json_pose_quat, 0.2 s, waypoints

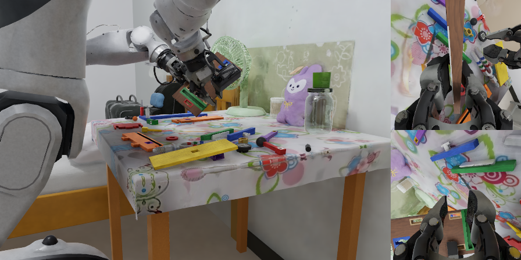R 383 -61 118, 55 17 -82, -84 5 -55, 27. L 387 70 151, 45 -71 -54, -48 -71 52, 11. Camera -22 -813 207, 41 89 -20, 91 -42 0
{"right": {"position": [0.383, -0.061, 0.118], "rotation": [0.264, -0.674, 0.675, -0.141], "gripper": 0.027}, "left": {"position": [0.387, 0.070, 0.151], "rotation": [0.355, 0.866, -0.145, 0.320], "gripper": 0.011}}

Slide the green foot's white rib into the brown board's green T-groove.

{"right": {"position": [0.362, -0.064, 0.096], "rotation": [0.241, -0.544, 0.799, -0.087], "gripper": 0.028}, "left": {"position": [0.387, 0.070, 0.152], "gripper": 0.000}}
